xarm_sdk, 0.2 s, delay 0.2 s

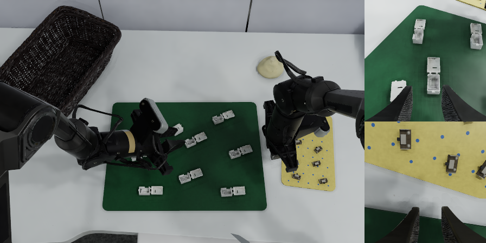R 288 -199 38, -1 -1 -100, -98 -20 1, 22. L 312 23 47, 40 -72 -56, -88 -48 -1, 29. Camera -120 -2 866, 50 1 -86, 1 -100 -1
right.set_servo_cartesian([288.2, -198.9, 37.6, 179.3, -0.5, -78.3])
right.set_gripper_position(189)
left.set_servo_cartesian([312.5, 23.0, 47.5, -178.8, -55.7, -62.5])
left.set_gripper_position(249)

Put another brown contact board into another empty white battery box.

right.set_servo_cartesian([281.6, -234.4, 41.4, 181.1, -0.2, -81.5])
right.set_gripper_position(193)
left.set_servo_cartesian([310.2, 17.9, 40.5, -178.6, -54.6, -63.8])
left.set_gripper_position(259)
